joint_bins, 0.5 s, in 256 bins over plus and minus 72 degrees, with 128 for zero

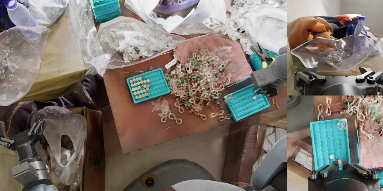R joints -94 -35 -7 116 43 -4 -9, 185 -481 35, 0 0 -100, 96 -28 0, 9. L joints 75 -79 -32 -116 -9 25 6, 536 212 153, 95 -14 -28, -15 -99 -1, 103. Camera 168 -2 1117, 20 -13 -97, -56 -83 0

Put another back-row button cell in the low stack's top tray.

131 125 126 129 128 130 127 60 128 128 128 128 128 128 128 255
